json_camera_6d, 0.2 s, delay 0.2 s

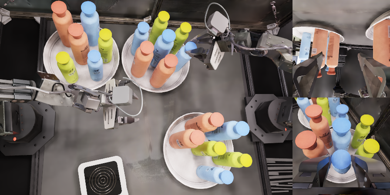R 144 -165 729, -77 -15 63, 40 -87 28, 38. L -34 35 725, 75 18 63, -3 -95 30, 65. Camera 846, 17 -24 -96
{"right": {"position": [0.144, -0.165, 0.729], "rotation": [-0.505, -0.463, -0.729, 0.397, -0.874, 0.280], "gripper": 0.038}, "left": {"position": [-0.034, 0.035, 0.725], "rotation": [-0.656, 0.247, 0.713, -0.028, -0.952, 0.304], "gripper": 0.065}}

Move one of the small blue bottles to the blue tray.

{"right": {"position": [0.142, -0.158, 0.756], "rotation": [-0.520, -0.476, -0.709, 0.403, -0.869, 0.289], "gripper": 0.000}, "left": {"position": [-0.034, 0.035, 0.725], "rotation": [-0.655, 0.246, 0.714, -0.028, -0.952, 0.303], "gripper": 0.066}}
